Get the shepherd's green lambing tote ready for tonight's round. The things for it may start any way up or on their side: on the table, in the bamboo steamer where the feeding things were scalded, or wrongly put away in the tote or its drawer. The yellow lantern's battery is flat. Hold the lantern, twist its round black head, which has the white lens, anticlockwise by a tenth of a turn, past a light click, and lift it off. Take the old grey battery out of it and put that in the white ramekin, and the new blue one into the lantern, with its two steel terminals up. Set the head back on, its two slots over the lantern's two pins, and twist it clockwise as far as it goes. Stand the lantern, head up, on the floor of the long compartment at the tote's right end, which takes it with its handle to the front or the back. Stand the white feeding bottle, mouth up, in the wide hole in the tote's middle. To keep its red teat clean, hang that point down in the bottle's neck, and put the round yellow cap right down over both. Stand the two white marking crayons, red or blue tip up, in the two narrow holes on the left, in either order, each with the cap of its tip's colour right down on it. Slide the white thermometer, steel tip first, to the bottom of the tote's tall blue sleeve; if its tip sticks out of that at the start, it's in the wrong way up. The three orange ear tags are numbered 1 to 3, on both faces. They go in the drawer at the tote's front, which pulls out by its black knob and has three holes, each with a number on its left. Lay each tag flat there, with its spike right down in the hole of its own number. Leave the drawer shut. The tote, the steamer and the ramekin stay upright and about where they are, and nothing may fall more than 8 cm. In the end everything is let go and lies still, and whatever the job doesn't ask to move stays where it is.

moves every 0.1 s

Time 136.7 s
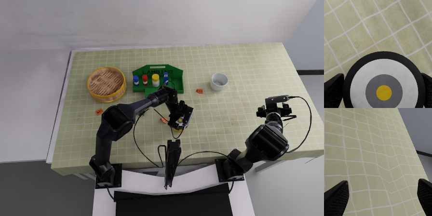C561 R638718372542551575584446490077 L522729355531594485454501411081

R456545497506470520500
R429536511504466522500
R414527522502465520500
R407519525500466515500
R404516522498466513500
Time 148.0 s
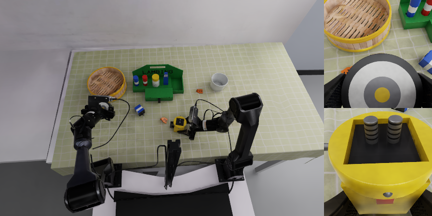C561 R520746356415550515518500598050 L430706366507570571599501489076

L497491503504498499490
L499491503503499499490
L499491503503499500490
L500491503
L500492503
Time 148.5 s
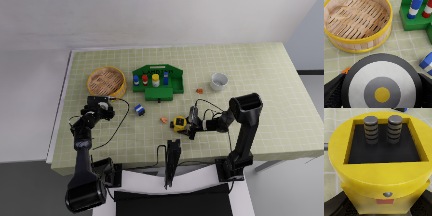C561 R520746356415550515518500598050 L429705366507569572600501490076

L499493503
L500495502
L500497501
hold
hold
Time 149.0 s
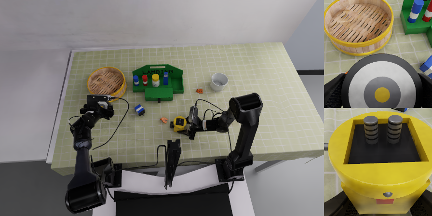C561 R520746356415550515518500598050 L429704366506567574600501491076

hold
hold
R500500500500500500514
R500500500500500500513
R500500500500500500511
R498497500
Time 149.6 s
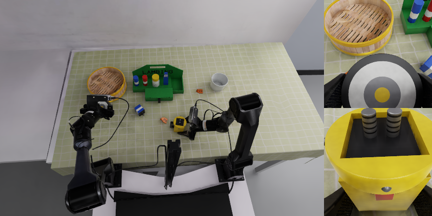C561 R521747356416552515518500598062 L429704366506567574600501491076

R498496500
R498496500
R505493499
R512490498
R524484495
R533479490
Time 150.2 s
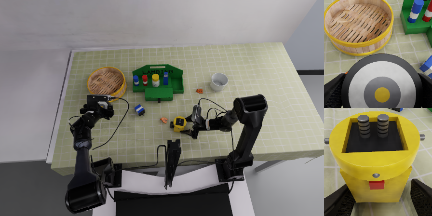C561 R526743356415550516518499598062 L429704366506567574600501491076

R538484504500505492500
R539492520500511484500
R532498544501522477500
R525498562502531474500
R517485565502538479500
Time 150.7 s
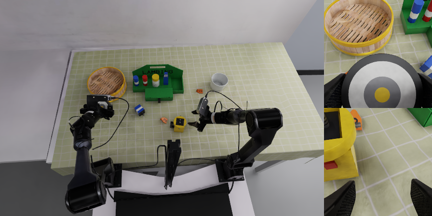C561 R537740369435568534538490592062 L429704366506567574600501491076

R513472562502543484500
R508461547500546493500
R504456535499548499500
R497460517494548504500
R490465505490548507500
